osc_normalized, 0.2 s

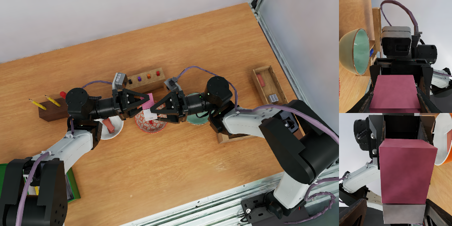R 351 -21 158, 7 100 0, -1 0 -100, 60. L 400 -6 149, -9 -100 -1, 3 -1 100, 35. Camera 153 -3 759, 29 -9 -95, -29 -96 0

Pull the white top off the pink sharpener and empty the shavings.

[0.000, 0.024, -0.001, 0.000, 0.000, 0.000, -0.30, 0.000, 0.000, 0.000, 0.000, 0.000, 0.000, 0.46]
